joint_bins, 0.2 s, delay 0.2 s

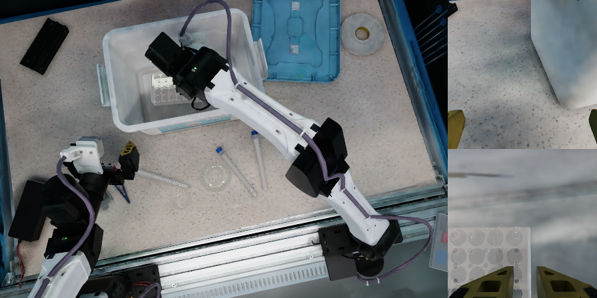R joints 40 147 138 -63 18 44, 467 20 74, 43 -3 -90, -11 -99 -2, 14. L joints -4 72 16 27 10 2, 333 252 98, 85 -24 -47, -24 -97 5, 93. Camera 172 13 761, 15 -3 -99, -20 -98 0

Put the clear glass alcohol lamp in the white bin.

128 106 103 135 130 127 40 113 115 133 103 124 132 219
